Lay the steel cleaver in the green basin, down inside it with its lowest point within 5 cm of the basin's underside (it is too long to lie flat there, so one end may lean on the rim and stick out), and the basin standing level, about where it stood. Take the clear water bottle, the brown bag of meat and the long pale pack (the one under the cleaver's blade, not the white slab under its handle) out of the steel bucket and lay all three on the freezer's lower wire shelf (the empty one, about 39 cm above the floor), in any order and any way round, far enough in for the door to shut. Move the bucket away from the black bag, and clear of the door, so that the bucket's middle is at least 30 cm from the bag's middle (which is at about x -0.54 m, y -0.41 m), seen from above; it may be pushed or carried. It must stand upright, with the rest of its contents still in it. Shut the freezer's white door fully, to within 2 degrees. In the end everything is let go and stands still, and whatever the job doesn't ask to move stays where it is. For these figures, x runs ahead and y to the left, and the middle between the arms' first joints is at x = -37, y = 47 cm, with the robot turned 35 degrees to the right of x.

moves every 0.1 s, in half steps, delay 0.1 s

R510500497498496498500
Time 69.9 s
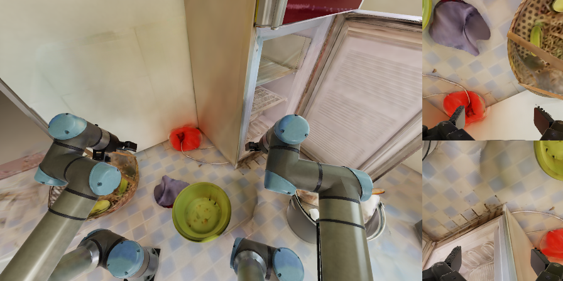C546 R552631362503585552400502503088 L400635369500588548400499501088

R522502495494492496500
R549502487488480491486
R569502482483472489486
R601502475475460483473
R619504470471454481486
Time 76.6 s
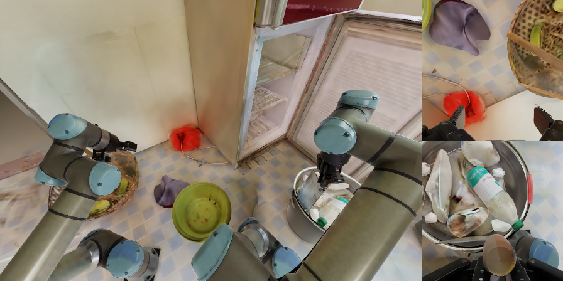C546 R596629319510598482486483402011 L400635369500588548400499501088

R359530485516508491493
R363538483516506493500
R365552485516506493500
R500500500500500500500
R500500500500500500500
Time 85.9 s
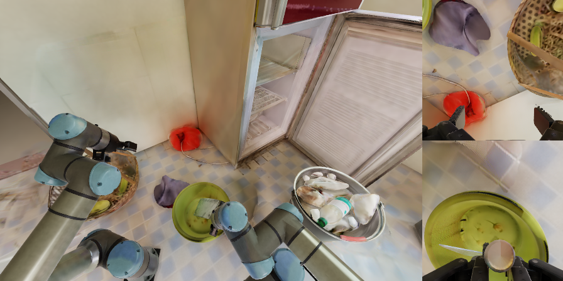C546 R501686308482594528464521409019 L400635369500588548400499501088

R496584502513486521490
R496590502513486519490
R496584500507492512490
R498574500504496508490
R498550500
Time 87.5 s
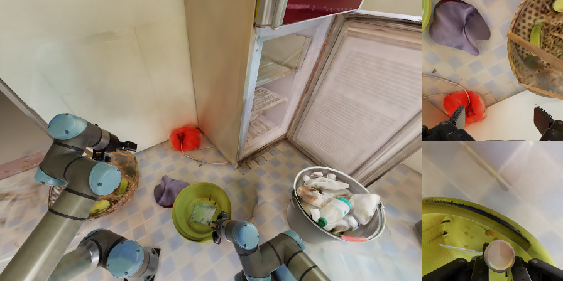C546 R500711309466588534469524408024 L400635369500588548400499501088

R500500500500500500516
R500500500500500500505
hold
hold
R500492500
R500484500
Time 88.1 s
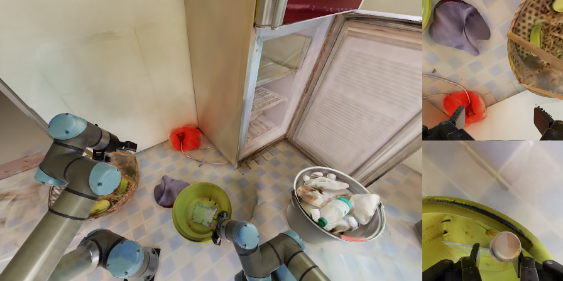C546 R500711309466588534469524408044 L400635369500588548400499501088

R500462500
R500448500
R506418502498502500505
R510404503498504500505
R520382505494508500515
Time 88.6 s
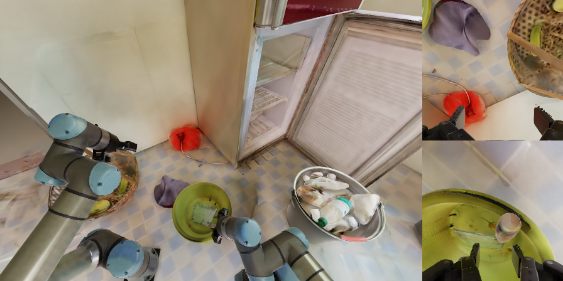C546 R500700309466588533468523408047 L400635369500588548400499501088

R528378505492510502511
R540366506488516503525
R546364508488518503515
R559370509486520503523
R567380511484520503511
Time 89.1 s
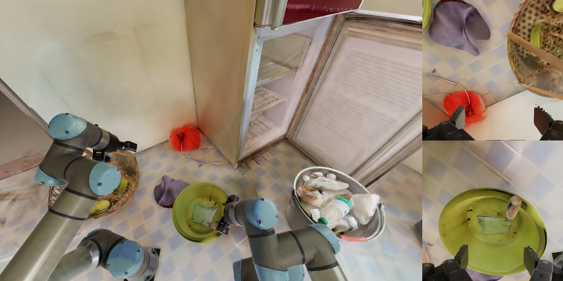C546 R508671310468590530459515410074 L400635369500588548400499501088

R587402514484522503512
R599418517484520501500
R613446520488520501500
R579468514492512500500
R591480515492514500500
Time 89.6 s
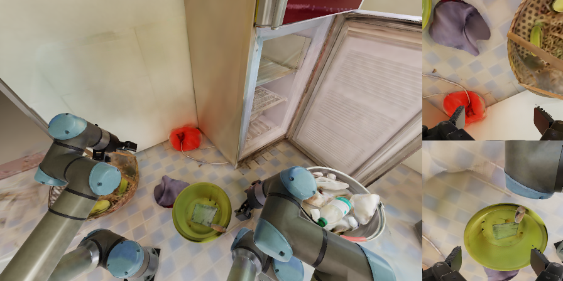C546 R529653313471593523445504417088 L400635369500588548400499501088

R609480516488516501500
R647476524486524501500
R647478520484522501500
R647478520486522501500
R647478520486522501500
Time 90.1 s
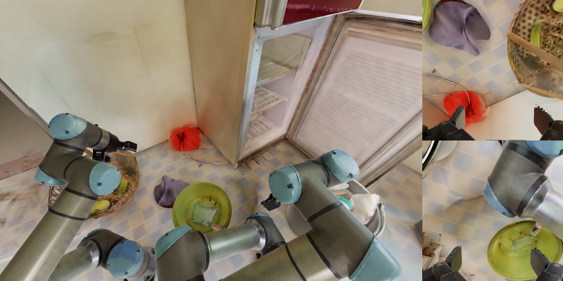C546 R556648317474595519433496425088 L400635369500588548400499501088

R647478522486522499500
R647480522484522499500
R645484523484522499500
R641494521488520499500
R637500519488518499500
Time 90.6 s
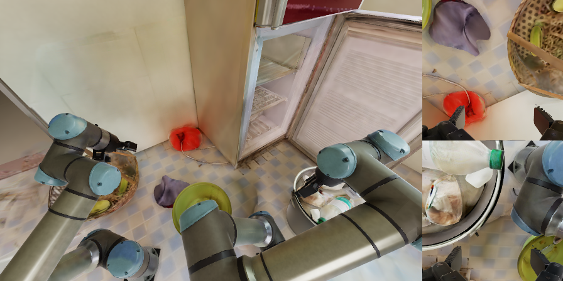C546 R589644322477597512422489439088 L400635369500588548400499501088

R617508516490516499500
R599510515492514498500
R565510511496508498500
R546508506
R520504501
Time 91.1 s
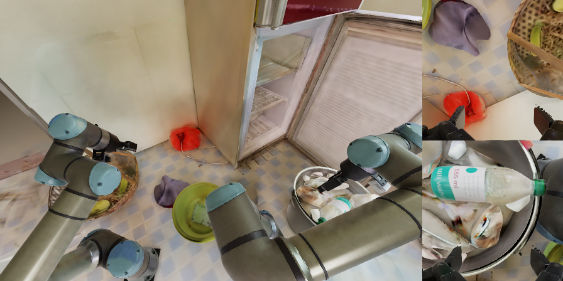C546 R611646325479597508416486448088 L400635369500588548400499501088

R510502501
hold
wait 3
R500508498506502502500
R500516498512502501500
R496540494528504505500
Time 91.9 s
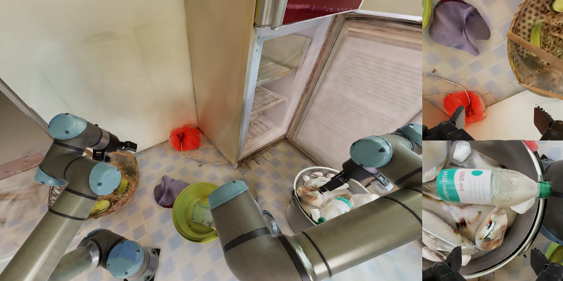C546 R613647326479597510415487448088 L400635369500588548400499501088

R494556496538504504500
R492578496542506506500
R492586502538504504500
R490586507526504503500
R491578511516502501500
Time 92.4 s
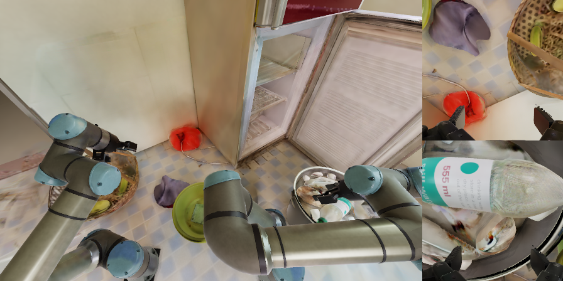C546 R612661325476590536414498449088 L400635369500588548400499501088

R491558512
R493544510
R496524506
R496516502
R498506502500500500460
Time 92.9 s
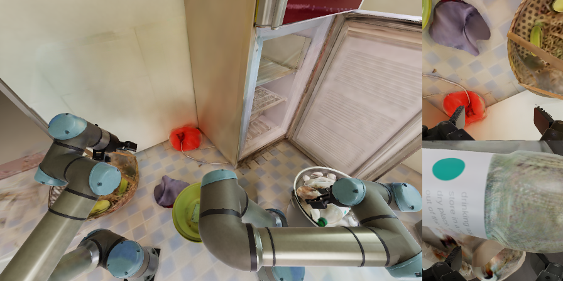C546 R610672327476588541414500449088 L400635369500588548400499501088

R498502502500500500460
R500500500500500500460
R500498500500500500460
R500500500500500500460
R500500500500500500460
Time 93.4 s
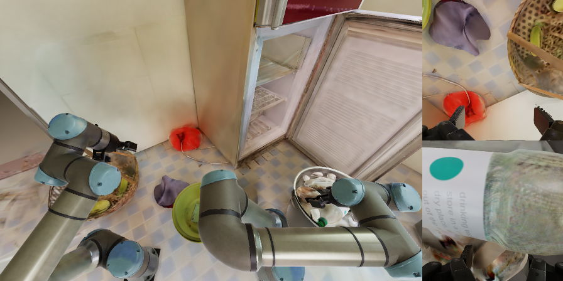C546 R610672327476588541414500449063 L400635369500588548400499501088

R500500500500500500460
hold
R500494500
R500488500
R500464500
R500448500
R502416506
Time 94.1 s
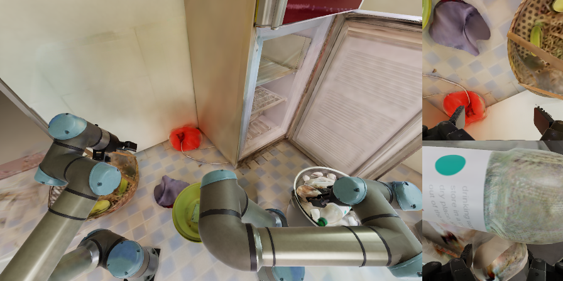C546 R610669327476588541414500449063 L400635369500588548400499501088

R503400512502500502490
R506384532504500504490
R506382548506500504490
R510388576508500504490
R513396593510500505490
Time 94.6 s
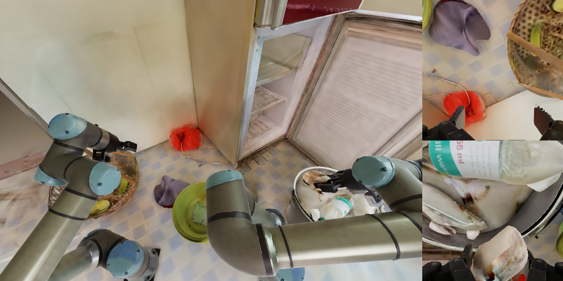C546 R611646333475587543414500449063 L400635369500588548400499501088

R516410613510500507490
R518416621510502505490
R519430629510502505490
R519442633510502505490
R519462639510500505490
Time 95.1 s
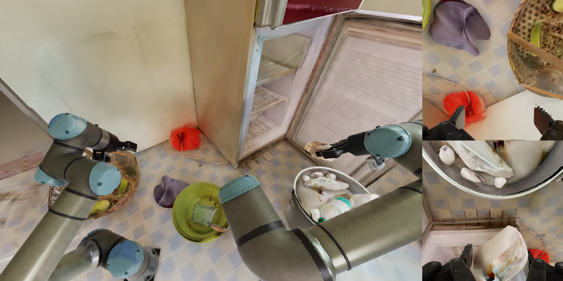C546 R615626359471582550413500450063 L400635369500588548400499501088

R519476645510500505490
R520490649510500505490
R522494649510500505490
R522498651510500505490
R522498651510500507490
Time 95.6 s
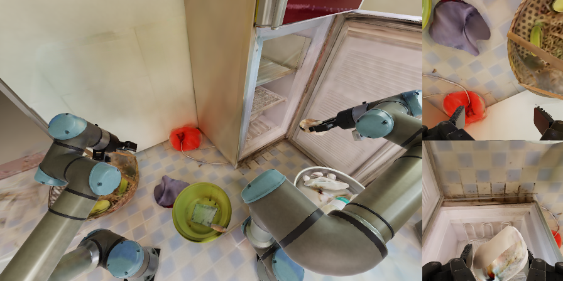C546 R620622392468576556413500450063 L400635369500588548400499501088

R520498653510500507490
R522498651510500505490
R516498651510500505490
R508500648510502505490
R489498641510502505490
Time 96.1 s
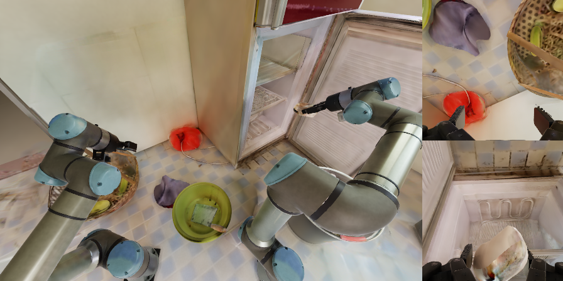C546 R624622426464570562413500450063 L400635369500588548400499501088

R479498633508500506490
R468498612506500504490
R465498594506500504490
R467500560
R476498541
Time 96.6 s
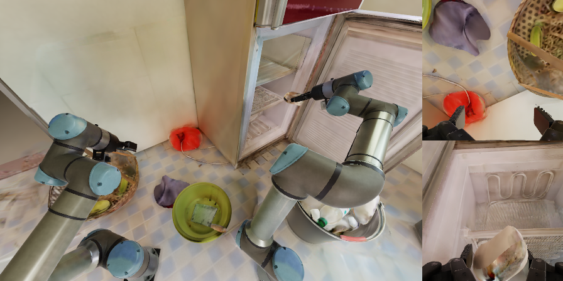C546 R619622452463565566413500451063 L400635369500588548400499501088

R487498517
R496498508
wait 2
R496498506
R493500512
R481502529
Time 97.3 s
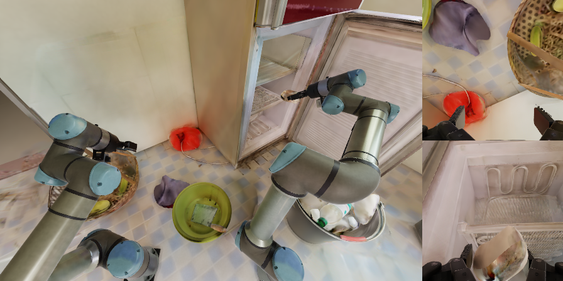C546 R616622456462565566413500451063 L400635369500588548400499501088

R474502541
R463502560
R457504568
R452506575
R454506572
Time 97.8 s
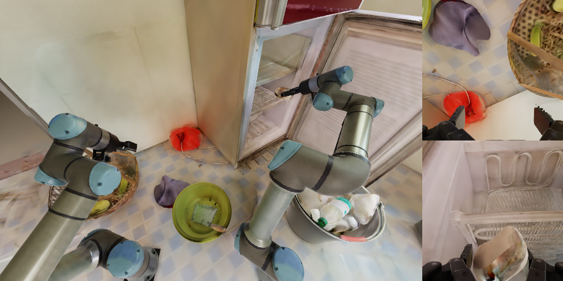C546 R609623468462565566413500451063 L400635369500588548400499501088

R457508566
R461510560
R470514546
R478514535
R487514521
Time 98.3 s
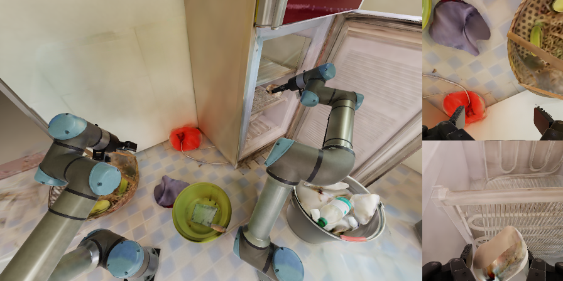C546 R600625481462565566413500451063 L400635369500588548400499501088

R491512514
R496508506
R498508504
R498506500
R498506500
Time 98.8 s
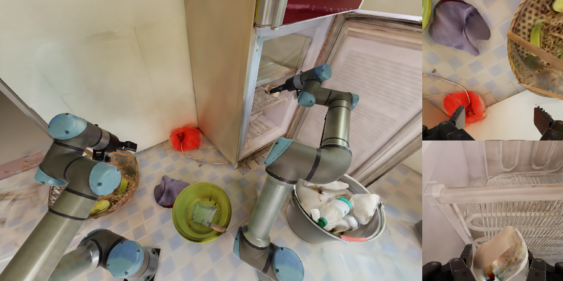C546 R599627483463564567413500451063 L400635369500588548400499501088

R500506500
R500506500
R500506500
R500506500
R500506500
R500506500
R500504500498500500514
R500504500498500500513
R500504500498500500513
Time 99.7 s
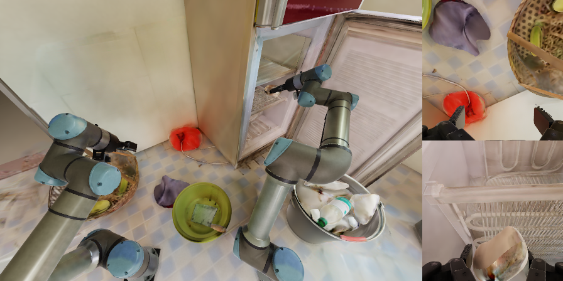C546 R599627483462565566413500451066 L400635369500588548400499501088

R500502500500500500508
hold
hold
hold
hold
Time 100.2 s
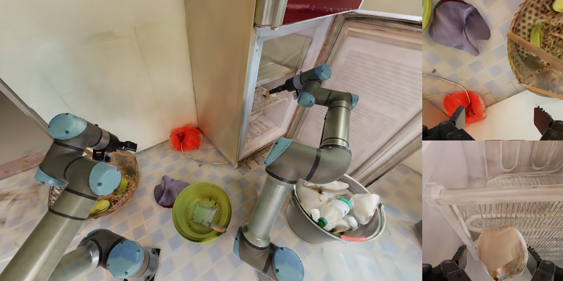C546 R599627483462565566413500451076 L400635369500588548400499501088

R502496494
R505494490
R515488471
R524482459
R539474432
R548470417
R553472393498504500500
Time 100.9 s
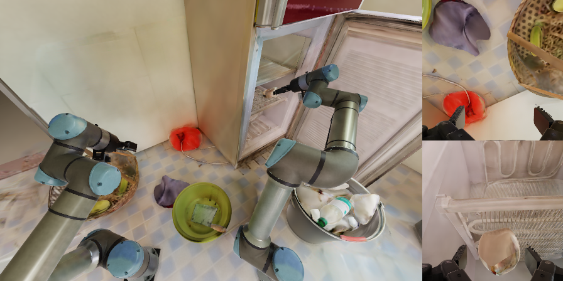C546 R604624474462565566413500451076 L400635369500588548400499501088

R552476383496506498500
R543488370490514499500
R537498366486520497500
R521512359480530497508
R515520355478534495508
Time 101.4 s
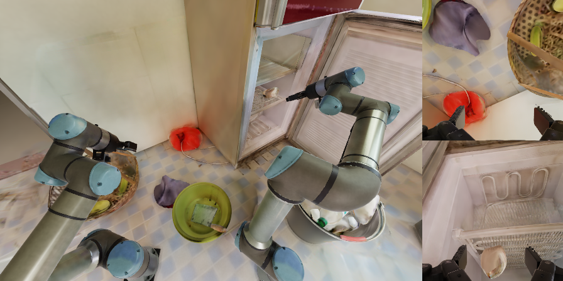C546 R614622447469570565409498460076 L400635369500588548400499501088

R506526353476540493510
R506528353476542491500
R504528354475544487500
R504528354475544487500
R504528354477544485500
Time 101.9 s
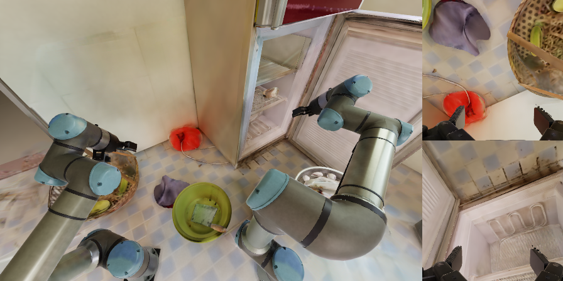C546 R615628414494583556400499490087 L400635369500588548400499501088

R504530352479546483500
R504530352481546481500
R504530352481548481500
R504528354483548481500
R502528352485548479500
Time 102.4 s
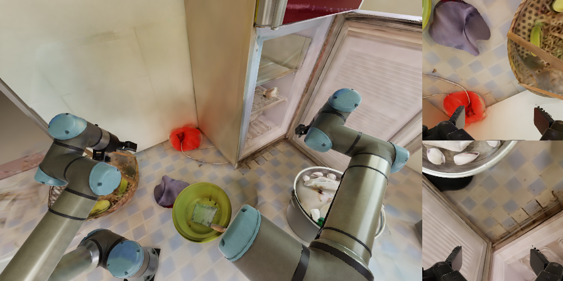C546 R616634381523589538404514525087 L400635369500588548400499501088

R502528354487546477500
R502528354489546477500
R504530354491546478500
R504530352495546478500
R503528356497542480500
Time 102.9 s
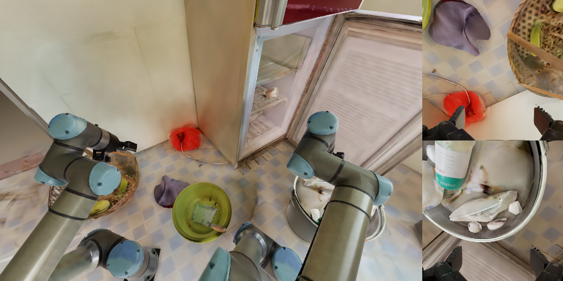C546 R617641347549586517423533555087 L400635369500588548400499501088

R503526362499538480500
R502522384499530484500
R501520402499524488500
R501514436502514492500
R502510454502508496500
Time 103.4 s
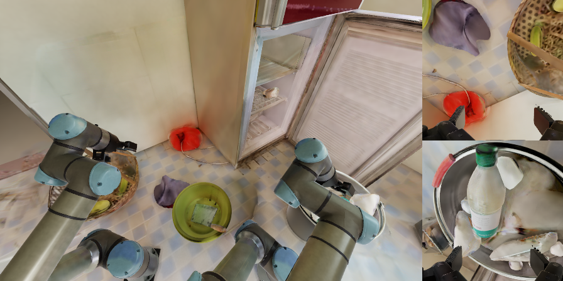C546 R617646320562579502444542572087 L400635369500588548400499501088

R501504480
R501502490
hold
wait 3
R500508498
R502514494
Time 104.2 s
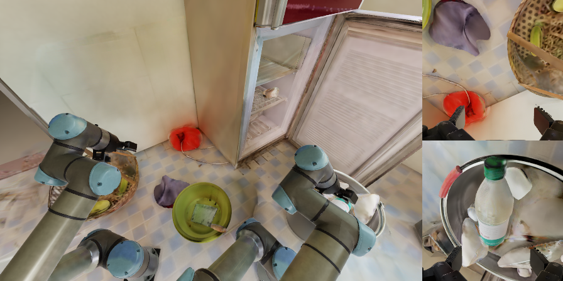C546 R618647316563578501446542573087 L400635369500588548400499501088

R505532486
R509544478
R510562469
R512568467
R512568467
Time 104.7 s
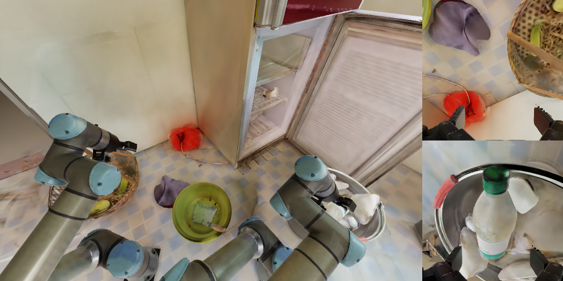C546 R619656312563578501446542573087 L400635369500588548400499501088

R511560471
R507544480
R505532486
R504518492
R502512494
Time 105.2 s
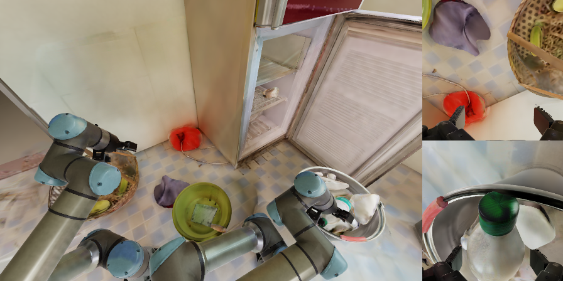C546 R621667307563578501446542573087 L400635369500588548400499501088

R500504498500500500460
R500500498500500500460
R500498500500500500460
R500498500500500500460
R500498500500500500460
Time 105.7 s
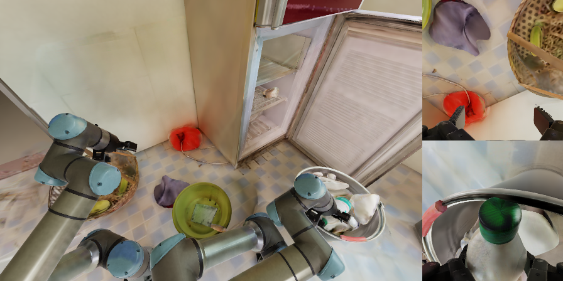C546 R621668306563578501447542573065 L400635369500588548400499501088

R500498500500500500460
R500498500500500500460
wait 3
R500494500
R500488500
R500466500
R500448500
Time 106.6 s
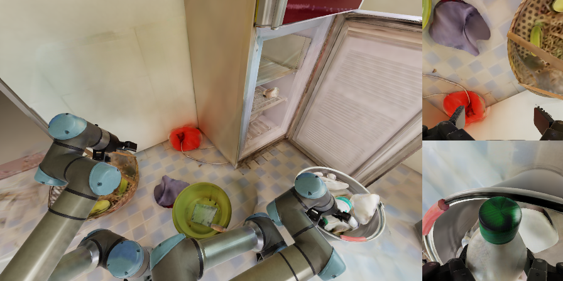C546 R621667306563578501446542573065 L400635369500588548400499501088

R499420512500494502490
R497408522500490504490
R494398548501480510490
R489400565501476512490
R485408597501464518490
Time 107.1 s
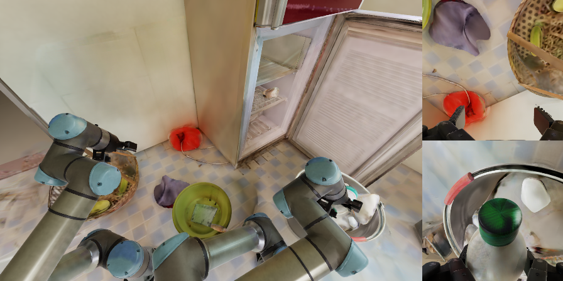C546 R620648311559580506439540569065 L400635369500588548400499501088

R480418613503460520490
R479432631505454522490
R477440635509454522490
R477456641513452523490
R475466643515450523490
